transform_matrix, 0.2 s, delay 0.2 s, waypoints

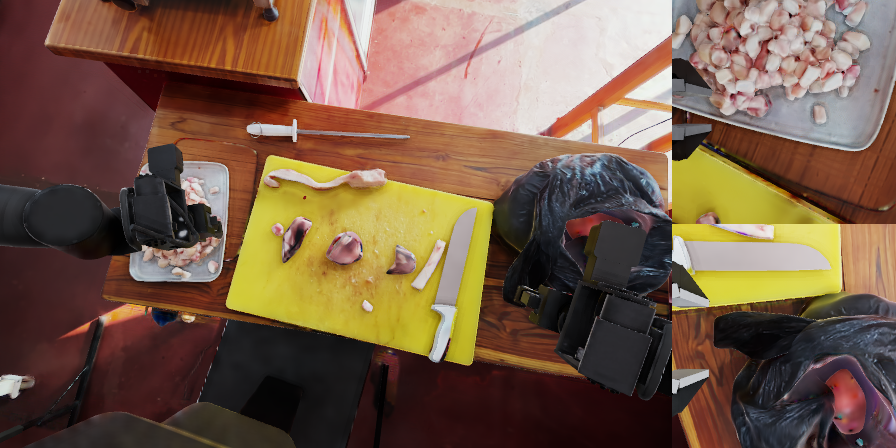R 323 -407 186, 21 -20 -96, -3 -98 19, 53. L 260 212 78, 0 0 -100, 52 -86 0, 25. Camera 240 -70 734, 18 6 -98, 31 -95 0
right matrix: 0.976 -0.034 0.214 0.323 0.009 -0.980 -0.197 -0.407 0.217 0.194 -0.957 0.186; gripper: 0.053
left matrix: 0.856 0.517 0.001 0.260 0.517 -0.856 -0.002 0.212 0.000 0.003 -1.000 0.078; gripper: 0.025

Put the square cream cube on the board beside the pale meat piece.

right matrix: 0.976 -0.037 0.213 0.323 0.008 -0.979 -0.206 -0.407 0.216 0.203 -0.955 0.186; gripper: 0.054
left matrix: 0.874 0.485 0.001 0.254 0.485 -0.874 -0.002 0.223 -0.001 0.002 -1.000 0.078
